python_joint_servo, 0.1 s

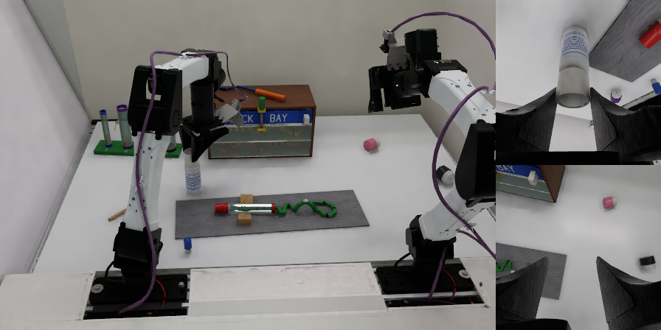R joints 4 60 65 -36 -8 -4, 317 -264 271, 83 19 -52, 22 -98 -1, 61. L joints -20 119 110 -81 0 40, 361 202 121, 0 1 -100, -86 -51 0, 39. Camera -765 120 822, 83 -5 -55, -5 -100 0
right.servo_j([0.063, 1.045, 1.138, -0.629, -0.139, -0.074])
right.gripper.move(0.061)
left.servo_j([-0.348, 2.078, 1.920, -1.405, -0.008, 0.691])
left.gripper.move(0.039)

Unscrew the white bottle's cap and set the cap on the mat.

right.servo_j([0.025, 0.997, 0.880, -0.333, -0.422, -0.191])
right.gripper.move(0.067)
left.servo_j([-0.348, 2.101, 2.069, -1.538, -0.005, 0.691])
left.gripper.move(0.000)
